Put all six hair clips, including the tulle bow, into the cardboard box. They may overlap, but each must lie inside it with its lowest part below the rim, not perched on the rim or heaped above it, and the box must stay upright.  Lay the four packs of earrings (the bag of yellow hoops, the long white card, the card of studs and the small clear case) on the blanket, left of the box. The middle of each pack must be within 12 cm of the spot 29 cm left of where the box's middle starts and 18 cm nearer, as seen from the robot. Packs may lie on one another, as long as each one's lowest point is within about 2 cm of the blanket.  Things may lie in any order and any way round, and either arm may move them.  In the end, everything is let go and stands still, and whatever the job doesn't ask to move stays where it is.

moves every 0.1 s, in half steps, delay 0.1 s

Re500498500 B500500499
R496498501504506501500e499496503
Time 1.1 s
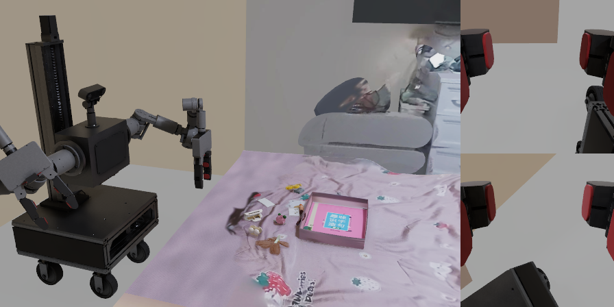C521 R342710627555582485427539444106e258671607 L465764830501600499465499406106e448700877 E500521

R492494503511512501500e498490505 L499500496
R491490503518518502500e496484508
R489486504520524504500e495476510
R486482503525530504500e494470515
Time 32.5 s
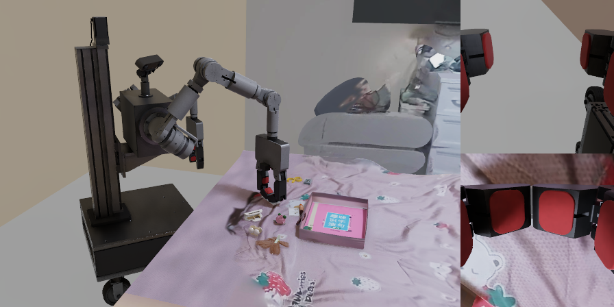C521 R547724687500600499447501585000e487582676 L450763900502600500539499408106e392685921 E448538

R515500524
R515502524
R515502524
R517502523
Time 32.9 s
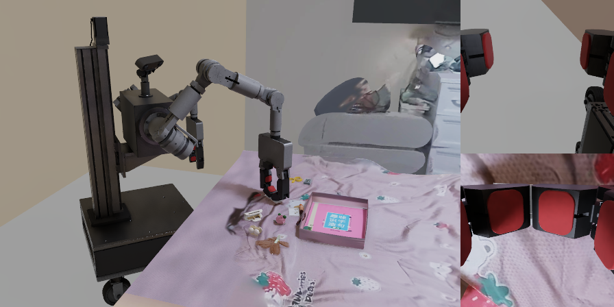C521 R550724691500600499447501585000e489584679 L450763900502600500539499408106e392685921 E448538

R517500523
R514500522
R514502522
R515502524
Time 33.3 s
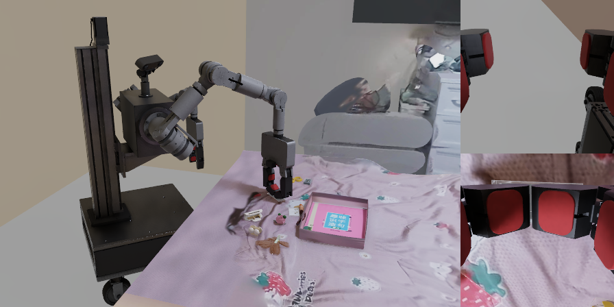C521 R554724695500600499447500585000e492587682 L450763900502600500539499408106e392685921 E448538

R515502524
R517502523
R516502521
R514502522
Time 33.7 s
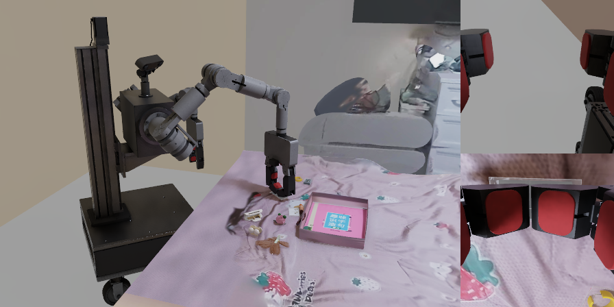C521 R558725701500600499447501585000e495590685 L450763900502600500539499408106e392685921 E448538

R515502524
R515500524
R517500523
R516502521
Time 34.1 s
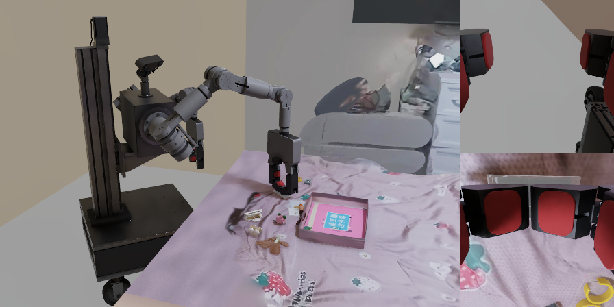C521 R562725705500600499447500585000e498593688 L450763900502600500538499408106e392685921 E448538

R514502522
R514502522
R514502522
R514502522
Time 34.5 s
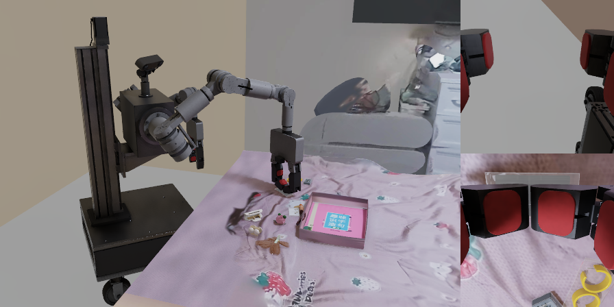C521 R565725710500600499447500585000e501597691 L450763900502600500538499408106e392685921 E448538

R517502523
R516502521
R514502522
R515502524
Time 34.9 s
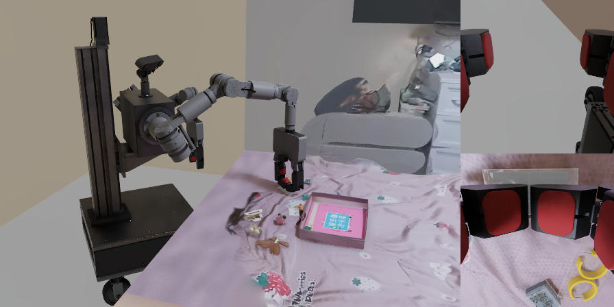C521 R569725715500600499447501585000e504602694 L450763900502600500538499408106e392685921 E448538

R515504524
R514504522
R507500512
R499496503
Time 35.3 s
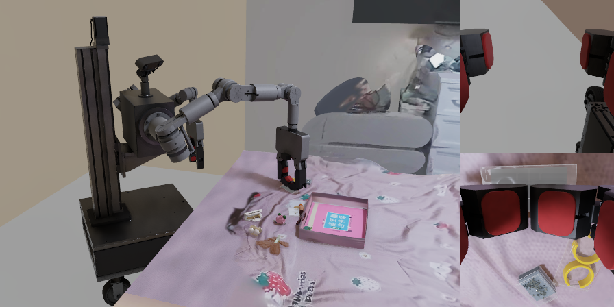C521 R572725720501600500447500585000e507607696 L450763900502600500539499408106e392685921 E448538

R500468500
R500442500
R497430499501498497500
R497428499503498494500e477462487
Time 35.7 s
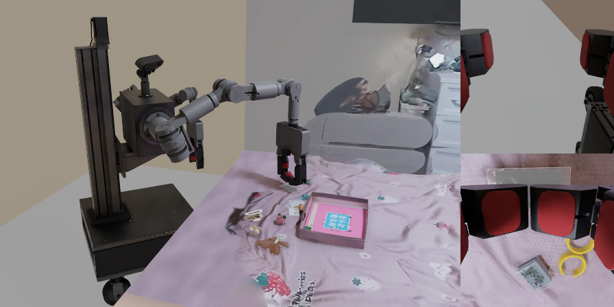C521 R572716720501600500446500584000e506605696 L450763900502600500539499408106e392685921 E448538

R500426500503500494500
R501424502503500492500
R500426500503500492540
R500424500503500492540
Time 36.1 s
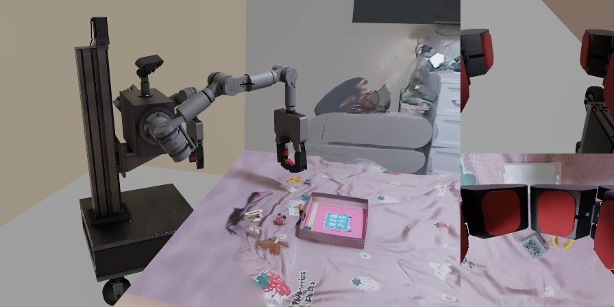C521 R572701720506600503446501584015e501598694 L449763900502600500539499408106e391685921 E448538

R499456498503500496540
R500486500502500499540
R500500500500500500540
R500500500500500500531
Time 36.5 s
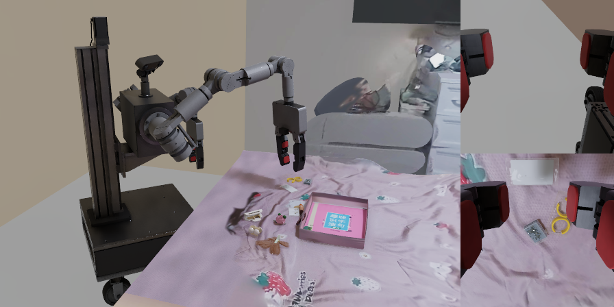C521 R572695720509600504446502584092e499595693 L449763900502600500539499408106e391685921 E448538

R498500501500500500516
hold
hold
hold
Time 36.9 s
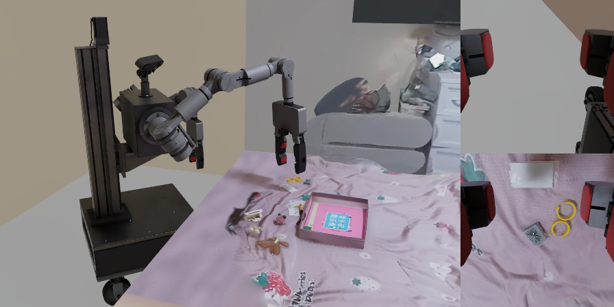C521 R571695720508600503446501584106e499595692 L449763900502600500539499408106e391685921 E448538

hold
R504494460498512501500e499492485
R506488361496542502500e492472438
R490490261496574505500e479452387
R457504223500590509500e466450357
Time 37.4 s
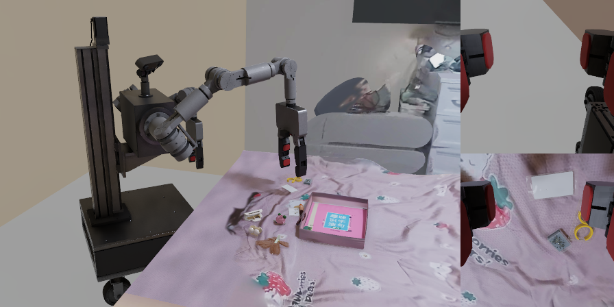C521 R572694695507600499472502596106e497591682 L449763901502600500539499408106e391685921 E448538

R426522261504582512500e462464366
R431524351505554509500e471482409
R470512443503522505500e487494462
R498500492
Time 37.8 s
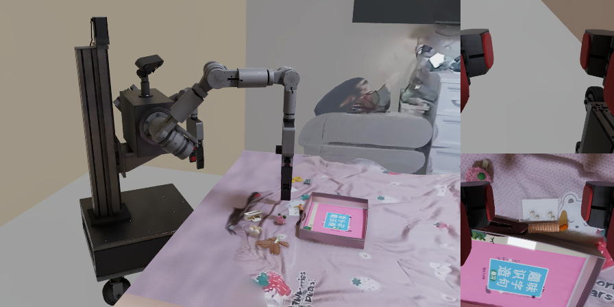C521 R559698659500600499513501599106e491585663 L450763900502600500538499408106e392685921 E448538

R501498502
hold
hold
hold
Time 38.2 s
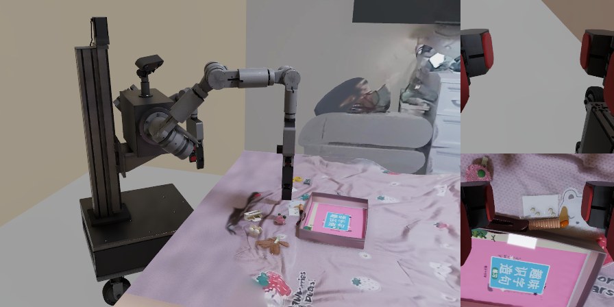C521 R560697659500600500513500599106e491586662 L450763900502600500539499408106e392685921 E448538

hold
R503510496500498500460
R506522494500498500460
R507518496499500498460
R504520495500500500460
R507524496500498500496
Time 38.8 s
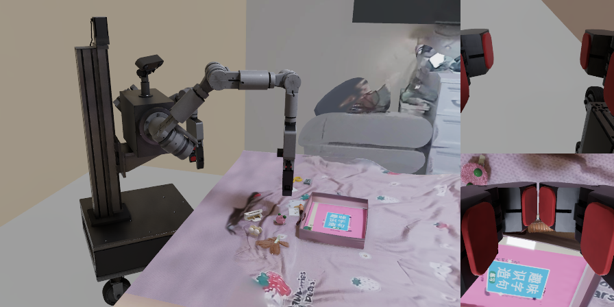C521 R560702659500600500512500599030e492587662 L450763900502600500539499408106e392685921 E448538

R507518496500498500473
R506518494
R508522494
R507518496
